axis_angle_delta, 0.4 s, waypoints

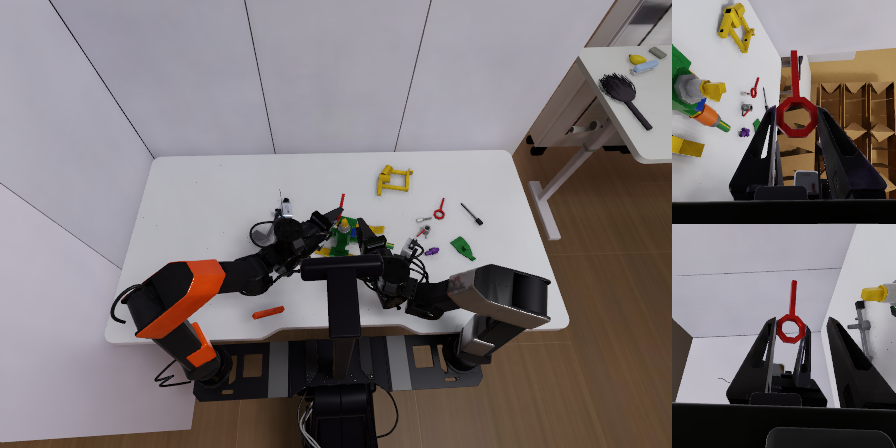R 254 -59 193, 96 28 -6, -7 4 -100, 41. L 285 -10 200, 71 -67 -22, 7 -24 97, 32. Camera -144 24 921, 49 -3 -87, -5 -100 1

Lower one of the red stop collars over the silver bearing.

right position: -1.6 -3.2 0.6; rotation: -0.92 -0.16 0.37 24.4; gripper: 6.0
left gripper: 0.0
